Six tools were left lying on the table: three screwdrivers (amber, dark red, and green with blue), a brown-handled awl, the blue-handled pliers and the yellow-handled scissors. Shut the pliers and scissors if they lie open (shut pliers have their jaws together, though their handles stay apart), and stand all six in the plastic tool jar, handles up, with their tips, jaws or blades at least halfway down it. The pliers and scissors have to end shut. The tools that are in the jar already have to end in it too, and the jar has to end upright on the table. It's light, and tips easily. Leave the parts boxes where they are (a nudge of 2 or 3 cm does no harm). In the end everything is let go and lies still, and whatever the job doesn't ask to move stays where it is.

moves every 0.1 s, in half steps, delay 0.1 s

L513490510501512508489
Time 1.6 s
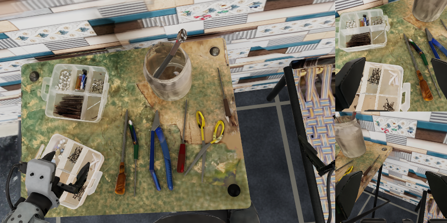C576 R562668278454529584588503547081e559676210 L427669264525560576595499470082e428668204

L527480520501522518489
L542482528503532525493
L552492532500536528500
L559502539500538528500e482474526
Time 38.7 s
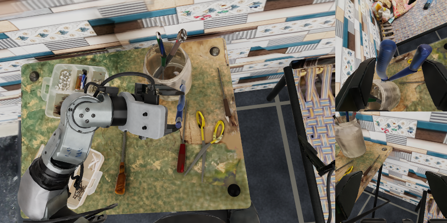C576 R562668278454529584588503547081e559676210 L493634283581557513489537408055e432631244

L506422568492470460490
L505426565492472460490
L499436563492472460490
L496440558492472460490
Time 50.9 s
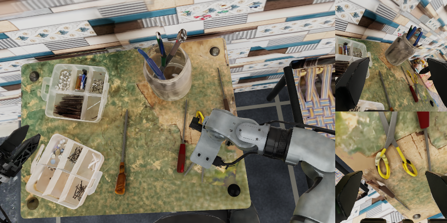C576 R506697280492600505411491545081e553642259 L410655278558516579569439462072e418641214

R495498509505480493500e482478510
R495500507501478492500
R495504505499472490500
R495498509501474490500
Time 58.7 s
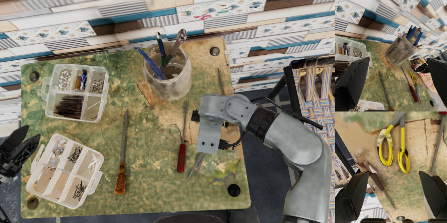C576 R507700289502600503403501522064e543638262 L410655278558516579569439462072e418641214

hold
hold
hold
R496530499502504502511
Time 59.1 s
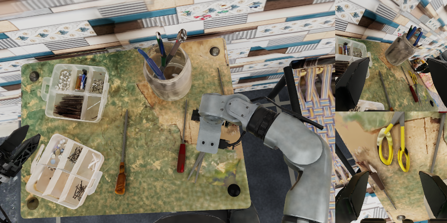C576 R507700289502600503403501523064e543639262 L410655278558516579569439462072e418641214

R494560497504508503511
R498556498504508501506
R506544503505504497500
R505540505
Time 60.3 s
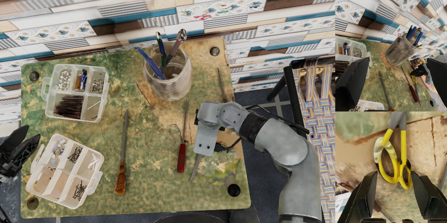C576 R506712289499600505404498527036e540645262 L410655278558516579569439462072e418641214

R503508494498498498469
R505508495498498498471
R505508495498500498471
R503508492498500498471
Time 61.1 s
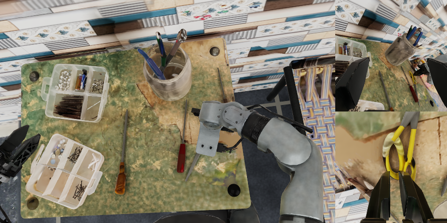C576 R508709289502600505404501527005e542643262 L410655278558516579569439462072e418641214

R482420516520492517500
R477422521529488522500
R473414531539486524500e542474488
R468404540543484524500e536476489
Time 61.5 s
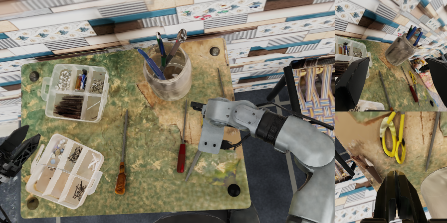C576 R507697292494598517403490523000e549637261 L410655278558516579569439462072e418641214

R464388551545484525500
R466382556545484525500
R465374560543486522500
R467372562544486520500
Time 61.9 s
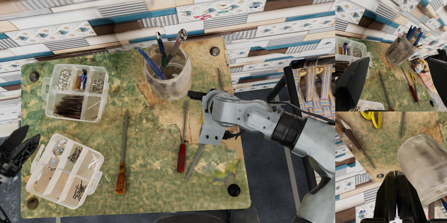C576 R503679300479590539404473510000e553631259 L410655278558516579569439462072e418641214

R466370566544486520500
R474370571544488518500
R476370571544486518500
R476370571544486516500e477476505
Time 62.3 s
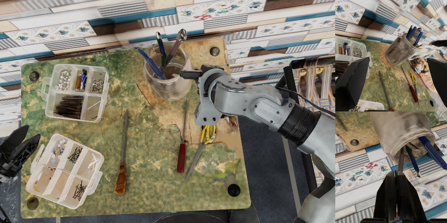C576 R497658311466574558408462493000e552625259 L410655278558516579569439462072e418641214

R476374571544486516500e471480506
R478374572544486516500
R486382569546486515500
R489394565545486512500
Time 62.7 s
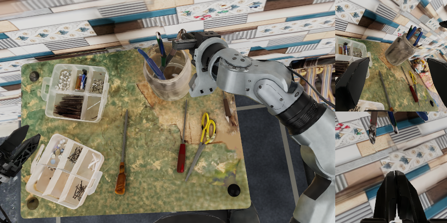C576 R492637323453554570413458474000e547621260 L410655278558516579569439462072e418641214

R492412557545484510500
R495424552545484508500
R498442542546482507500
R495452536546482507500
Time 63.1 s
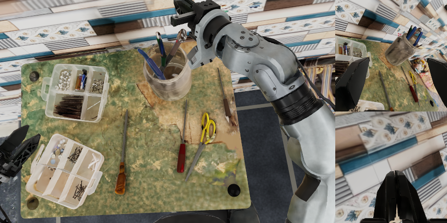C576 R490624332442532575420461454000e542619261 L410655278558516579569439462072e418641214

R495474521546478505500
R496494512544478504500
R496502499536480501500
R491498491528484502500
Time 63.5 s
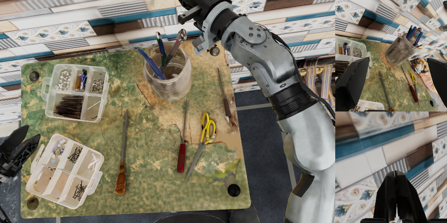C576 R490624336432513573427472437000e542623262 L410655278558516579569439462072e418641214

R493496489520488501500
R493498489516490500500
R495498491514490500500
R495498491514492502500
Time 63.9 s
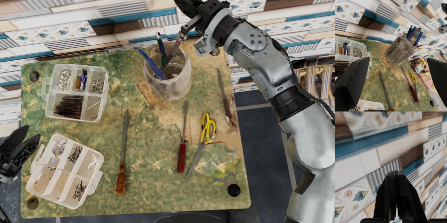C576 R489626335427506568432478430000e544626262 L410655278558516579569439462072e418641214

R497498492514492502500
R495496493510494501500
R497490495508496501500
R498486498506498501500
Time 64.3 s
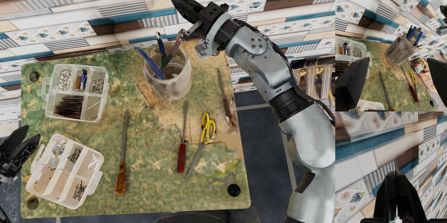C576 R488628334425502566435481426000e544629262 L410655278558516579569439462072e418641214

R498488498
R498488498
R498488498
R498490498
R500490500
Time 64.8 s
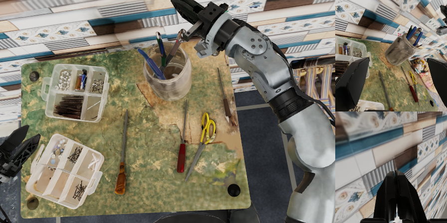C576 R488628334424502565436482425000e544629262 L410655278558516579569439462072e418641214

R500492500
R500494500
R498496500
hold
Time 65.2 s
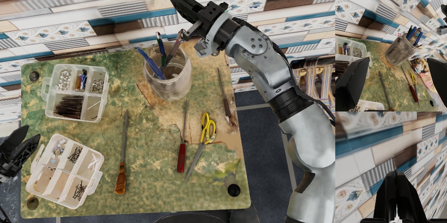C576 R488627333424501565436483425000e544628262 L410655278558516579569439462072e418641214

hold
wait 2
R508494489486500496540
R515488478473500492540
R519498466461500488540
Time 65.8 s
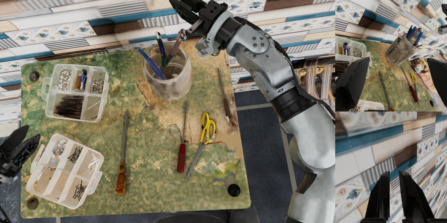C576 R490625333424504565435482426020e545626262 L410655278558516579569439462072e418641214

R516514462453500487537
R520528458452502485524
R523534455450502483510
R527542449450502483500
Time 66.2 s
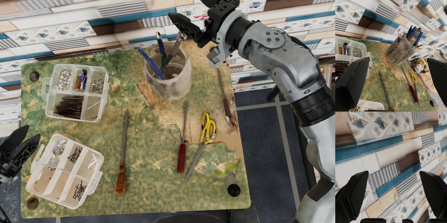C576 R494624327427526563432471433066e549619259 L410655278558516579569439462072e418641214

R530546446450502481500
R538554445452506481500
R537558441452506479500
R533562436454504479500
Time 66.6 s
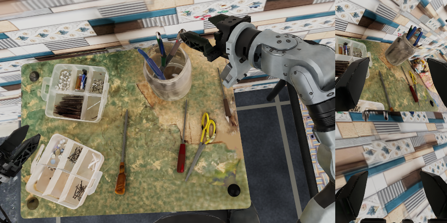C576 R499630319433550555426463444067e551615256 L410655278558516579569439462072e418641214

R530564434456504480500
R521546452470502486500
R517548454470504486500
R521558451468506483500
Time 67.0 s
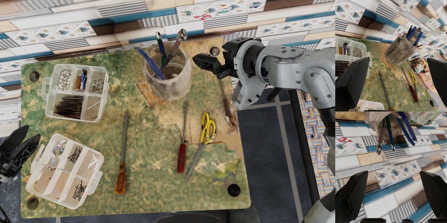C576 R505639310442567545420461455067e554614254 L410655278558516579569439462072e418641214

R515550454471504488500
R515558454470506486500
R517566450468508481500
R516558456472508486500
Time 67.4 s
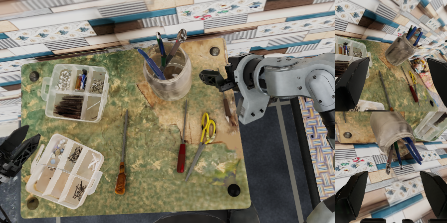C576 R508647303451579537414463464067e556614254 L410655278558516579569439462072e418641214

R512562457472508486500
R512572457468512481500
R510564461472510484500
R505566462472514484500e501522510
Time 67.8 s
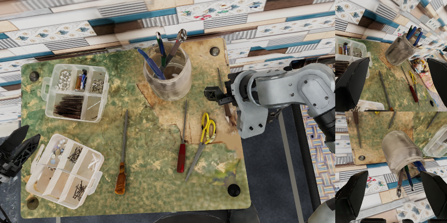C576 R510657296462589527409469474067e557615254 L410655278558516579569439462072e418641214

R503576462472516482500e498528514
R499562467476514486500
R494560475478516485500
R494574475474522482500
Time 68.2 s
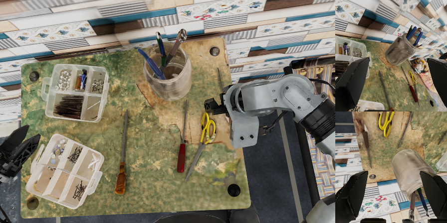C576 R511668292474595518404476486067e556619255 L410655278558516579569439462072e418641214

R495564477478520485500
R494566483480524485500
R488574486478528483500
R490560488480524487500
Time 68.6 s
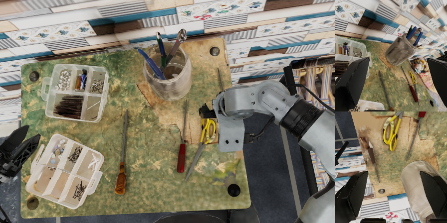C576 R509679289485598509401485499067e552622259 L410655278558516579569439462072e418641214

R494552497484528488500
R494550499486528488500
R490552497486528488500
R500534500491520493500e485530506
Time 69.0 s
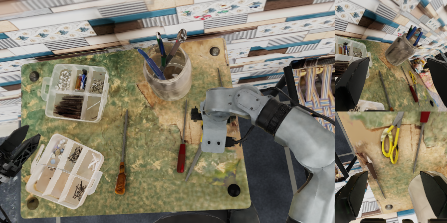C576 R505688288493600502401493513067e545627262 L410655278558516579569439462072e418641214

R502528500493516495500e492528503
R500526500494514497500
R498524502496512497500
R500522500496512497500
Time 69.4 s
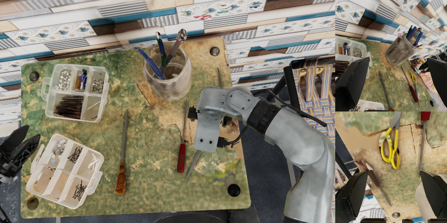C576 R505693288496600499403497523067e542632263 L410655278558516579569439462072e418641214

R500522500496510497500
R500522498494510497500
R502522498494508497500
R503522496494508497500
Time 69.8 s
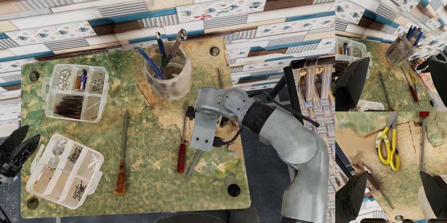C576 R504696289497600498404498528067e540634263 L410655278558516579569439462072e418641214

R505516495496506497500
R505512495496504497500
R505508495
R503508492
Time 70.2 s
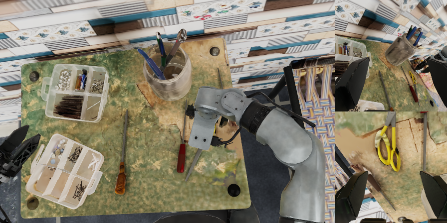C576 R504698290498600498405499531067e539635263 L410655278558516579569439462072e418641214

R503508492
R503508492
R503504492
R503502496
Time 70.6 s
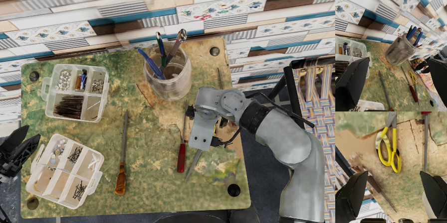C576 R504698289499600497405500531067e539635263 L410655278558516579569439462072e418641214

hold
hold
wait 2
R501508496500484500500
R503516492500468500500
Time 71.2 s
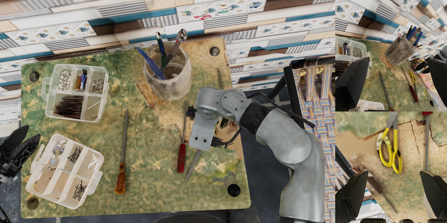C576 R504699289499600496405500530067e539636263 L410655278558516579569439462072e418641214

R507532497502472500500
R508540501502482498500
R506540503502490498500
R505528507502494498500
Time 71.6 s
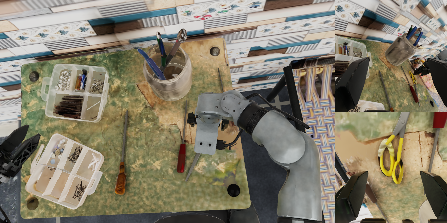C576 R504704287499600495401499517067e538638263 L410655278558516579569439462072e418641214

R505524507
R503520507
R505520507
R505516507
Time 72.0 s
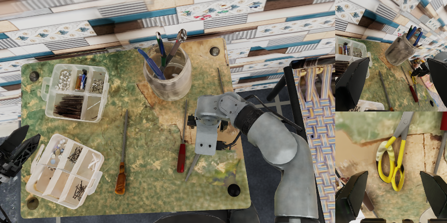C576 R504709287498600495401499515067e536641263 L410655278558516579569439462072e418641214

R505514505
R505514505
R503516505
R505514505
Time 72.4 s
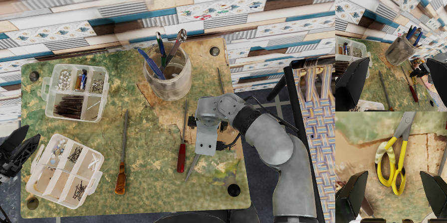C576 R504711287498600495401499515067e535643263 L410655278558516579569439462072e418641214

R505508505
R505502505
R503502505
R504502503
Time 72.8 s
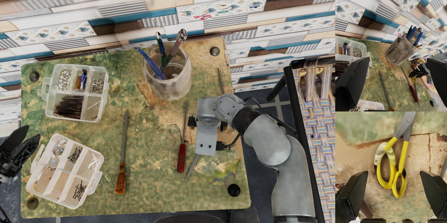C576 R504712287498600495401499515067e534644262 L410655278558516579569439462072e418641214

R506502503
R504500503
hold
hold
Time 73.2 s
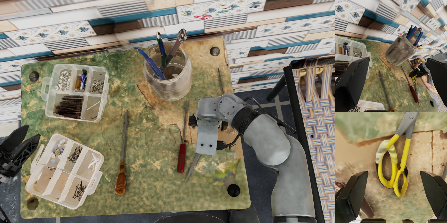C576 R505712288499600496401500515067e534644262 L410655278558516579569439462072e418641214

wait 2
R500504500
R500506500
R498508500
R502510502500502500460
R502508502502502500460
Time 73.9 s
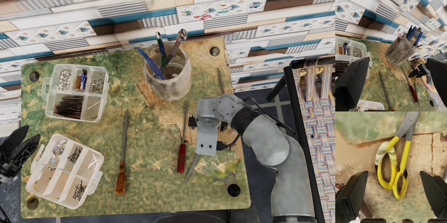C576 R505713287499600496401500514060e534644262 L410655278558516579569439462072e418641214

R500508498500500500460
R501508494498500500460
R501508496498500500460
R499508494498500502460
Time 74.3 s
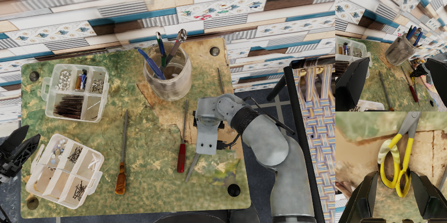C576 R505713288500600496401500514041e533644262 L410655278558516579569439462072e418641214

R501508494
R499508494
R501508496
R503508496
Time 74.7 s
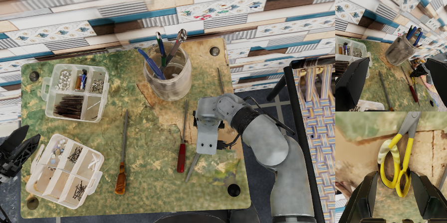C576 R505713288499600496401500514041e534644262 L410655278558516579569439462072e418641214

R500500500500500500490
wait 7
R500494500
R500488500
R500480500
R498472502
R494462499
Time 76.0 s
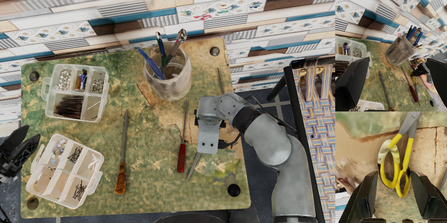C576 R506711289500600497401501514041e535643263 L410655278558516579569439462072e418641214

R492458499
R490470499
R490484499
R492492499
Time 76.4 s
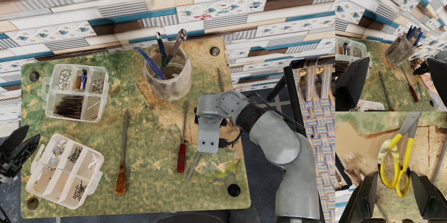C576 R506707288500600497401501514041e537640263 L410655278558516579569439462072e418641214

R492492501
R494492501
R494492501
R494494501
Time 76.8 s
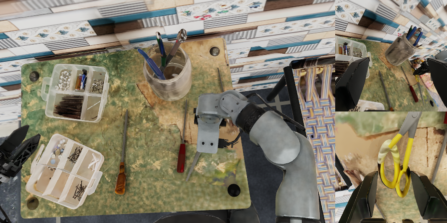C576 R505706288500600497401500514041e537640263 L410655278558516579569439462072e418641214

R498496502
hold
hold
hold
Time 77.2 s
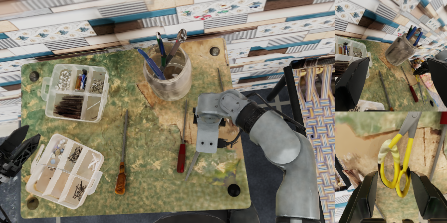C576 R505706288499600497401500514041e537639263 L410655278558516579569439462072e418641214

hold
R506484517514496500490
R512466532526494500490
R517454551538488499490
R518452557540484500490
R519444567542482500490
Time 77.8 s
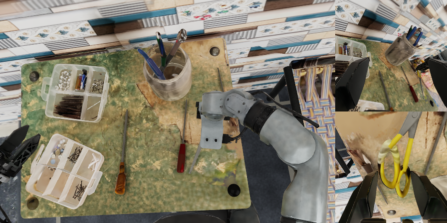C576 R507699294498599512401497510041e541634263 L410655278558516579569439462072e418641214

R520434574543480498490
R515424579543480498490
R513418581541478498490
R510412582541478498490
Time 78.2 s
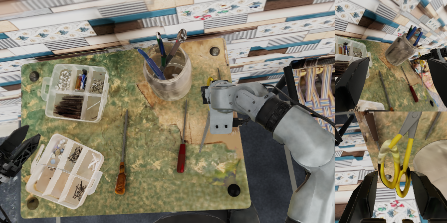C576 R510686307495593536400495498041e544627262 L410655278558516579569439462072e418641214

R510404584541478498490
R503400579540476500490
R497396574538476499490e488478496
R491396565538474499490
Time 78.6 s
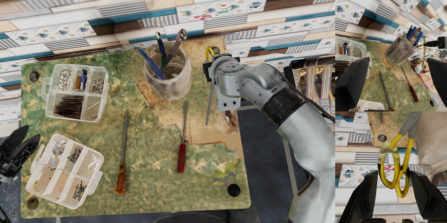C576 R509669320487582556402496482041e543620261 L410655278558516579569439462072e418641214

R485394563538474499490
R476394553538474499490
R473398547536474499490
R473406536534474501490
